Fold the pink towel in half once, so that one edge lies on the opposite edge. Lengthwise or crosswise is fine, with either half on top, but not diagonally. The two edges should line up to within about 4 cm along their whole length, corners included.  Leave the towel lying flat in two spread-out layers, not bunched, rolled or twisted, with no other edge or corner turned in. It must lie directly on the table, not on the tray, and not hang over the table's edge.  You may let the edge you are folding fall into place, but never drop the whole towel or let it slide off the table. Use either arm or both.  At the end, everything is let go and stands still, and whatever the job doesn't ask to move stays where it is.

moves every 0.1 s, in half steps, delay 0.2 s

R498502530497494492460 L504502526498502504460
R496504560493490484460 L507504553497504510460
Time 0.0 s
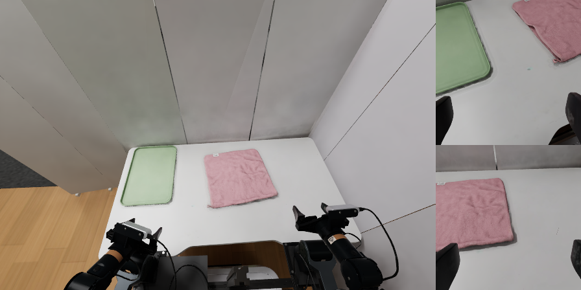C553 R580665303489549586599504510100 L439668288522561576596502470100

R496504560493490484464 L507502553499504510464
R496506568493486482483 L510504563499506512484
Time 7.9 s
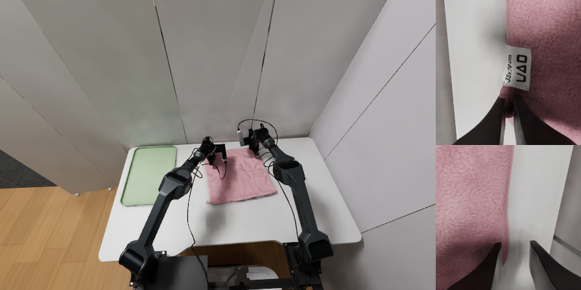C553 R549727419492592537482462591015 L486728408497587549515549414009

R502528496498502500491 L490526493
R502528494498502500491 L490526493
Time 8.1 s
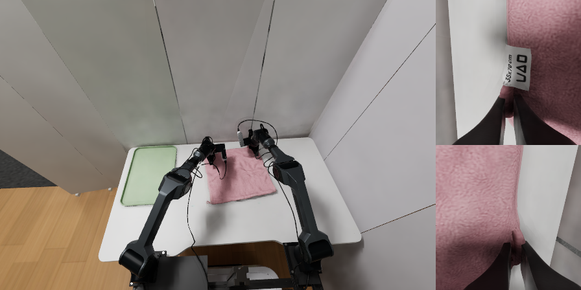C553 R549728419492592537482462591009 L486728408497587550515549414009

R503528492496502500491 L490526493
R502528494 L490526493
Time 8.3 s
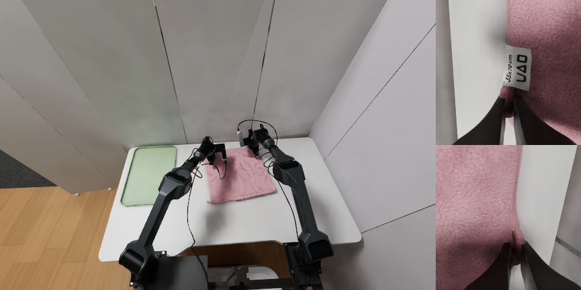C553 R549728419492592538482461591009 L486728408497587550515550414009

R503528492 L490526493
R505526492 L490526493
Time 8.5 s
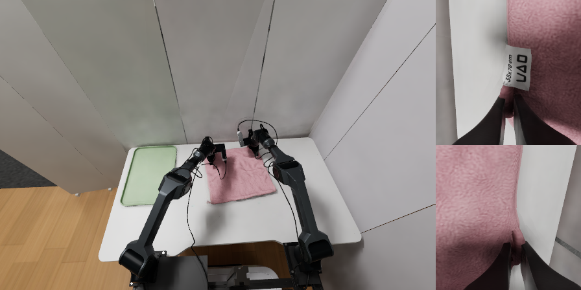C553 R549728420492592538483461591009 L486728408497587550516550415009

R503528492 L490526493
R503528492 L490526493
R503528492 L490526493
R503528492 L492524493
R505528492 L494522494
R503526492 L495522492
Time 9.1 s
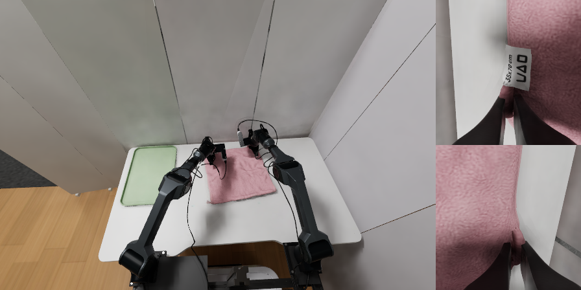C553 R549728420492592538483461591009 L486728408498587550516550415009

R502524494 L492522493
R503524492 L492522493
R503486492 L497486492
R503446492 L501448490
R505414478 L501416478498500502492
R508384470500500500492 L504384468
R513362459 L509364454
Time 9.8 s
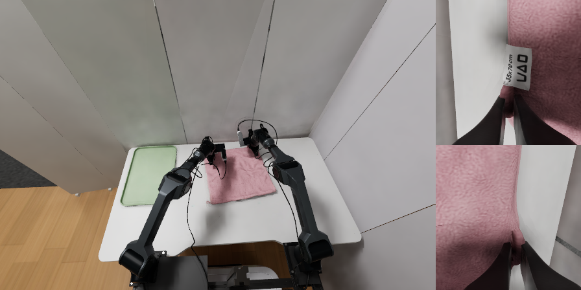C553 R549726417493594534483465592009 L485726406497588547515547413009

R515354447508500503492 L512360445508500499492
R521366429506500502492 L515372427508498501492
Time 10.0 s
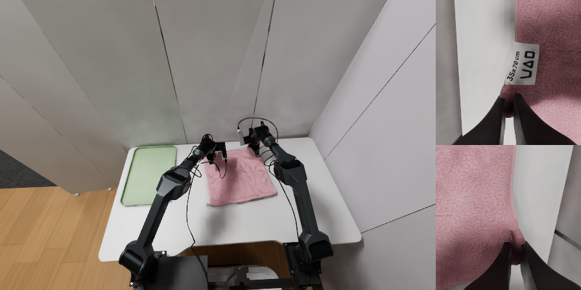C553 R549720415493594534483465592009 L486719404496588547515547413009

R521378419508500503492 L515382417508498501492
R519398421508500501492 L513402419508498501492
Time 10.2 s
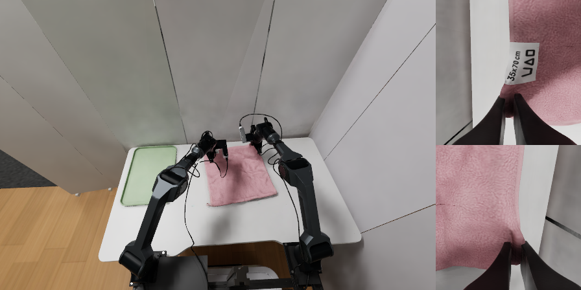C553 R550709410493594534483465592009 L487709399497588548515548413009

R517416425508500501492 L511420421506498500492
R516428433508500501492 L511432429
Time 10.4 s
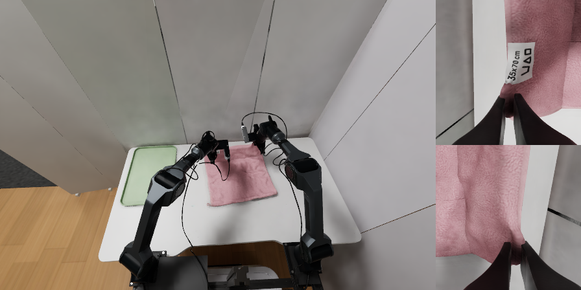C553 R552701403493594534484465592009 L489701392497587549515549414009

R517440429508498501492 L513444427
R519448427508500501492 L513452421506500500492
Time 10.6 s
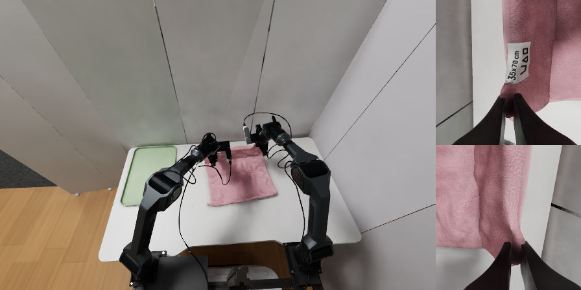C553 R553695395493593535484464592009 L491695384496587550515550415009

R517452425508500501492 L513456417506500500492
R519464423508500501492 L513468417506500500492
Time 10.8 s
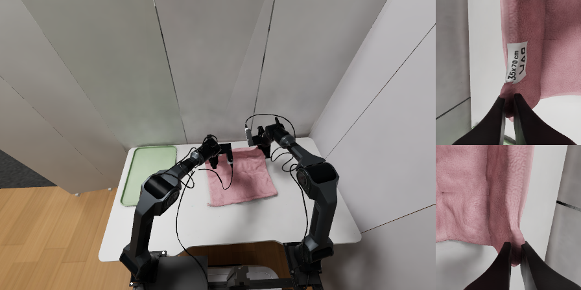C553 R554692389492593535483464592009 L492692378496586550514550415009

R521474421508500501492 L513478419508498499492
R519482421510500501492 L513486419508498499492
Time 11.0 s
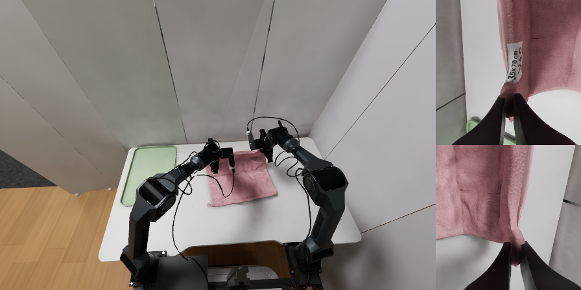C553 R556691382492593535483464592008 L493691371495586551513551415009

R519494423510500501492 L513498421508498499492
R519504425508502503492 L513508423506498496492
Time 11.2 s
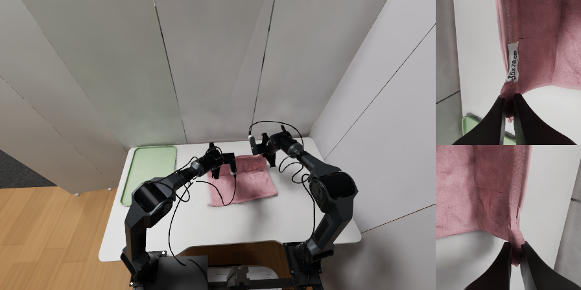C553 R557691376492593536482464592008 L494691365495586551513551415009

R519510429508502503492 L513514427506496496492
R518520433508502503492 L513522431506496496492
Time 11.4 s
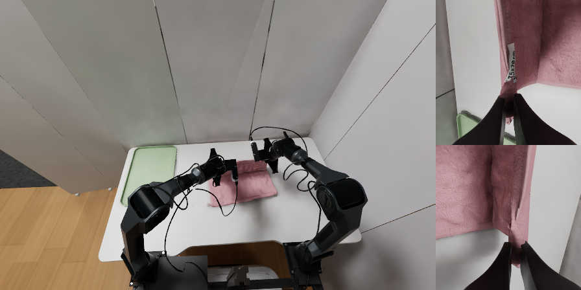C553 R558692369492593536482463591008 L496692358495585552512552416009

R516528437508502503492 L512530435506496496492
R513528447506504502492 L510530447506496494492
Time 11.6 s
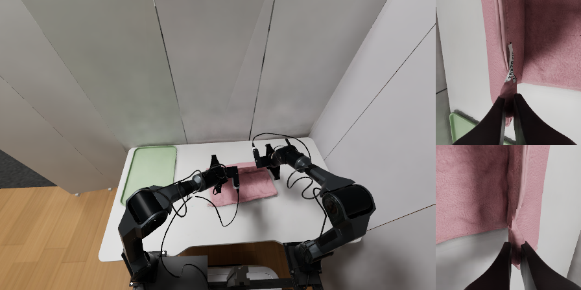C553 R560694361492592537482462591008 L497695350494585553512553416009

R513542447 L509538452506496494492
R513554447 L509548454504496496492
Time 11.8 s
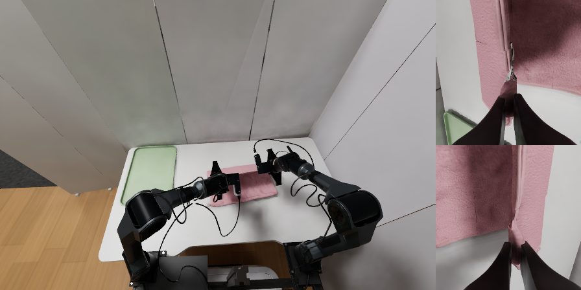C553 R560696358492591540482459590008 L498698346494584554512554417009

R513560451 L509550460502496496492
R513562453494504500492 L506552466
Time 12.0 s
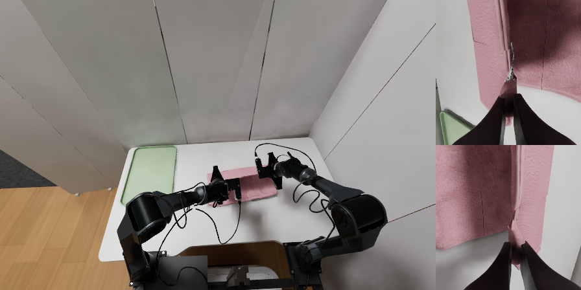C553 R561698355491590543482456588008 L498701342494582557513557419009

R507530478500504500526 L503530482500496496527
R502506498504502502526 L500508494502496496527
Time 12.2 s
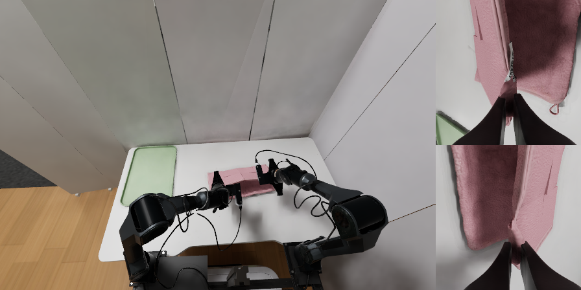C553 R562704350492592540482460590008 L499705339495583556512556418008

R500496504504502502519 L500496500502496496519
R498494504 L504494500
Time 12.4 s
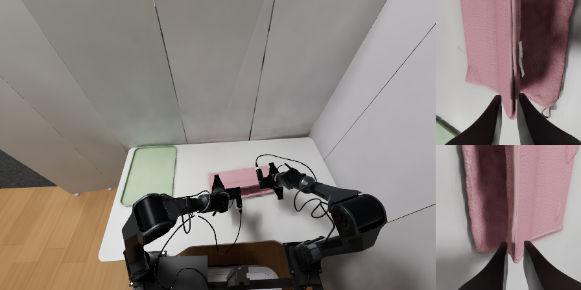C553 R563707348493592539482460590022 L499708337495583555513556418023

R500494502 L504494500
R500494502 L504492500
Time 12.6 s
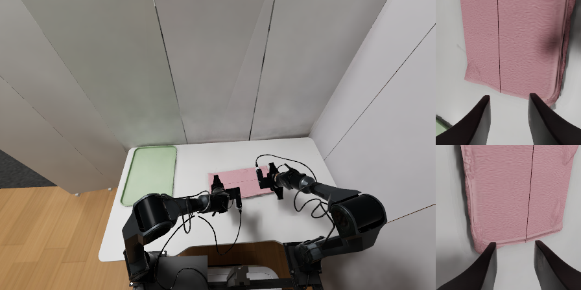C553 R563707348493592540482460590033 L499708337495583555513556418034

R500494502 L504492500
R509474491502504502500 L486470497502492496500
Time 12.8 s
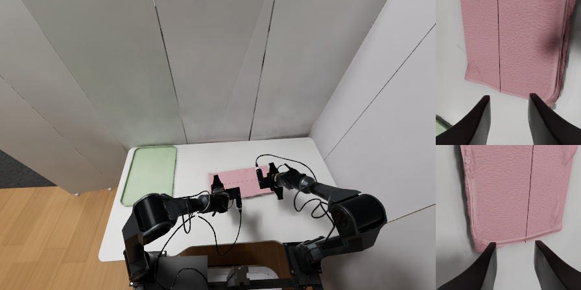C553 R563707348493592540482460590033 L499708337495583555514556418034

R517454481502508502500 L468448494502486494500
R532444470502514502500 L444438498500476494500
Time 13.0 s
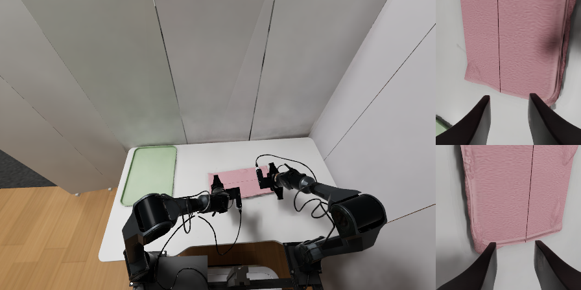C553 R563707348493592540482460590033 L499708337495583555514556418034

R543444463502518504500 L427440507501470492500
R549452461502522504500 L419448511500468494500
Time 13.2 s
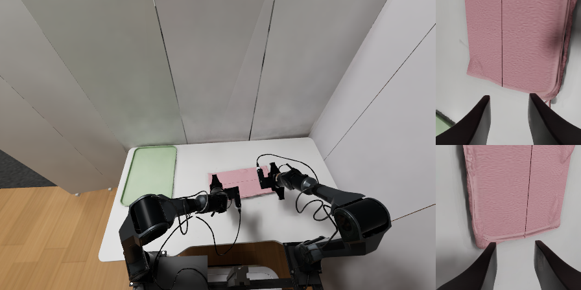C553 R565703346494591540483459590033 L496704336494583556518556419034

R553458459502524504500 L413456512500466494500
R557462458502526504500 L411458512499464492500
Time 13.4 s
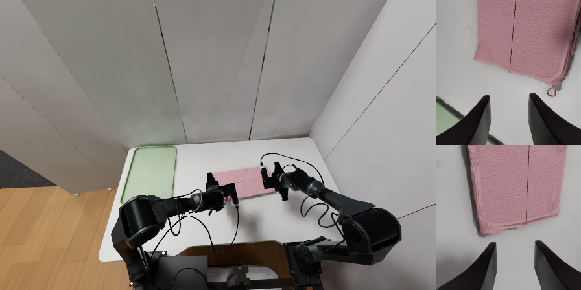C553 R568699343495591541488459590033 L490700337490583555525555420034

R555466457502526504500 L415462510499466492500
R553472457502528504500 L413466506501466492500
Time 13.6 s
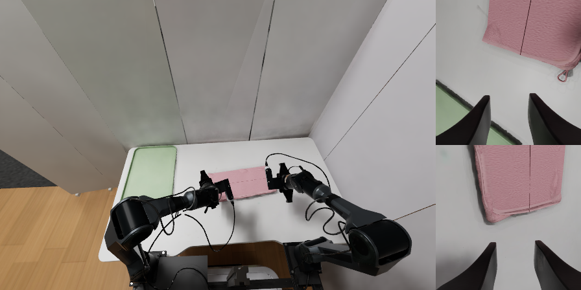C553 R573696340498591542493458591033 L483697338487583553533555423034

R549476459502528504500 L418470503501468492500
R545480463502526506500 L426472501500470494500
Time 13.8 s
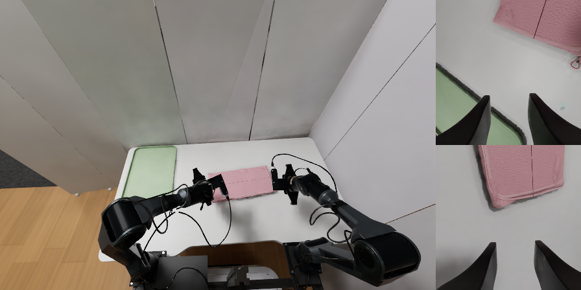C553 R576694338500591542498458591033 L478696339484584552539554425034

R534484470502522504500 L444476500500474494500
R526488474502518504500 L454480499500478494500
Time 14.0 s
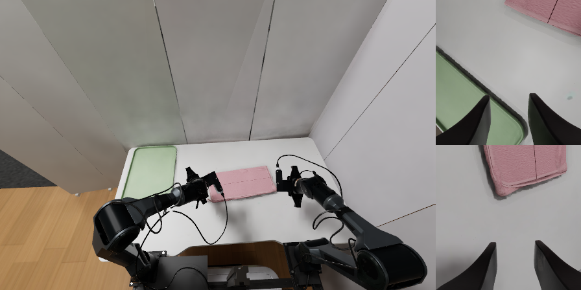C553 R580693335502591542504458591033 L472694340481584551545553428034

R520490477502516504500 L460482497502482494500
R519490481502514504500 L462484496502484494500
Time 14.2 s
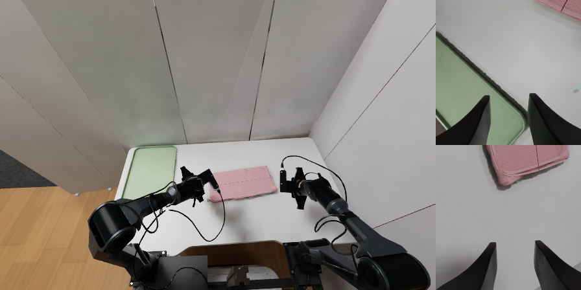C553 R583692332504591542509458590033 L467693340479585549550552431034

R515490483502512504500 L468484496502484494500
R513490485504512502500 L472484496502486496500
